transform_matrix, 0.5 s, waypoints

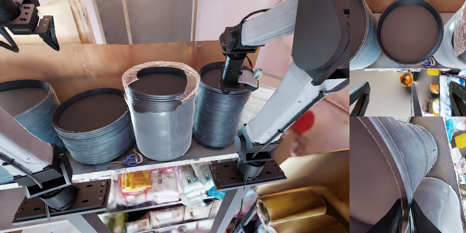R 296 -293 382, 40 -19 -90, -83 33 -44, 12. L 271 300 583, 48 2 -88, 1 -100 -2, 98. Camera -230 1 697, 77 -12 -62, -16 -99 0
right matrix: -0.380 -0.833 0.402 0.296 -0.925 0.329 -0.192 -0.293 0.027 -0.445 -0.895 0.382; gripper: 0.012
left matrix: 0.876 0.010 0.482 0.271 0.001 -1.000 0.020 0.300 0.482 -0.017 -0.876 0.583; gripper: 0.098

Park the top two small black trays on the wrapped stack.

right matrix: -0.380 -0.822 0.424 0.297 -0.925 0.327 -0.195 -0.292 0.021 -0.466 -0.885 0.400; gripper: 0.000
